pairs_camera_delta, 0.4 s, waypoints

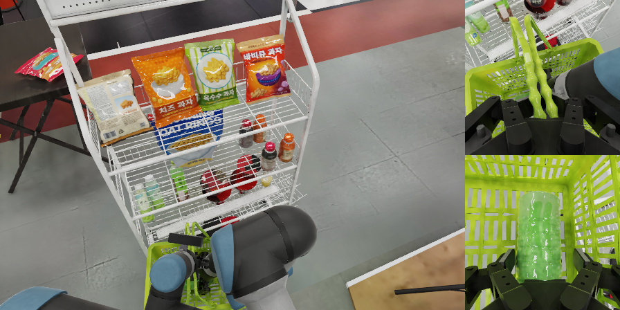R -133 462 1181, -42 55 72, -11 -82 56, 75. L -124 323 978, 7 21 97, 99 11 -10, 0. Camera 1656, -1 -64 -77

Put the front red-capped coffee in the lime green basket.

R: position x=+73 y=-55 z=-100 rotation rx=-0.5 ry=+0.4 rz=+21.5 grip=-1 | L: grip=+1
